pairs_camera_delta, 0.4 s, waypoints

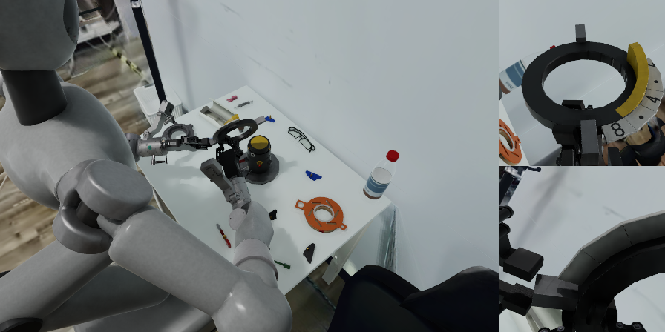R -75 -73 933, -26 -87 43, 82 -43 -37, 21. L -133 -71 931, 98 -6 -21, -22 -20 -95, 25. Camera 878, 0 -63 -78

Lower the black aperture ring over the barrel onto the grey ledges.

R: position x=+1 y=-2 z=-2 rotation rx=+0.3 ry=+0.0 rz=+0.0 grip=-21 | L: position x=+14 y=-1 z=-3 rotation rx=-0.1 ry=-0.4 rz=-0.1 grip=-8
